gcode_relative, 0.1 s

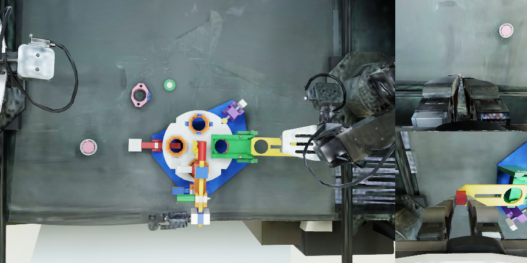R -133 -271 131, -1 -4 -100, 3 100 -4, 16. L -8 289 241, 0 -8 -100, -100 -1 0, 0. Camera -122 0 852, 3 -6 -100, 0 -100 6

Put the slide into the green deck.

T1 G91 G1 X-1.0 Y-0.8 Z-2.6 A0.3 B0.0 C0.1 S0.0
